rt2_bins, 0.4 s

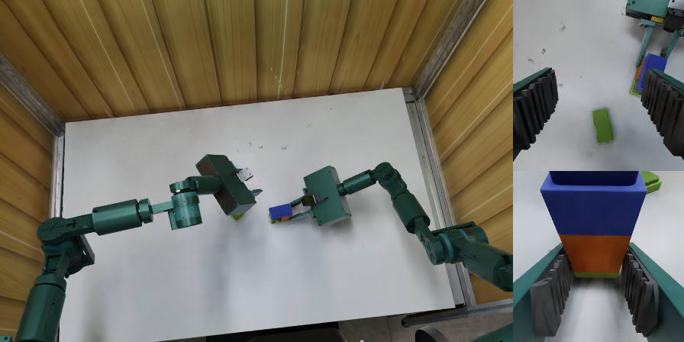R 408 -91 24, -13 82 -56, 99 15 -1, 32. L 458 24 184, 26 -50 -83, -90 -44 -2, 59. Camera 47 33 1385, 35 -2 -94, -11 -99 -2

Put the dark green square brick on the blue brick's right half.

0 128 128 128 128 128 128 255 136 134 140 126 127 138 72
